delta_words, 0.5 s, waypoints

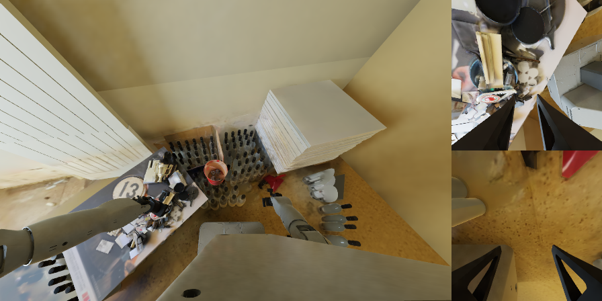R 380 1155 164, -1 100 0, 100 1 1, 89. L -371 884 86, 19 98 -1, 91 -18 -37, 37. Base. Camera 1003, 1 86 51, 100 -1 0

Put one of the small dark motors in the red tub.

R right 0 close 1 L left 97 down 28 near 79 tipnear 5 ccw 5 tipright 1 open 1 B500500500
